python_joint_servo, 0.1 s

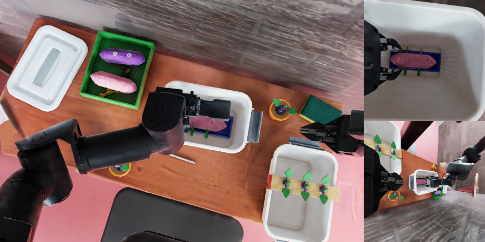R joints -13 -57 26 -101 -17 10 70, 396 -224 225, -2 74 -67, 100 4 1, 0. L joints -27 19 -63 -92 -36 66 -69, 383 67 45, 2 -13 -99, -99 -15 0, 49. Camera 203 27 1049, 17 5 -99, 27 -96 0
right.servo_j([-0.235, -0.999, 0.458, -1.764, -0.300, 0.170, 1.229])
right.gripper.move(0.000)
left.servo_j([-0.479, 0.331, -1.100, -1.602, -0.628, 1.147, -1.201])
left.gripper.move(0.049)

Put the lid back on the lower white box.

left.servo_j([-0.487, 0.339, -1.108, -1.629, -0.639, 1.168, -1.225])
left.gripper.move(0.057)
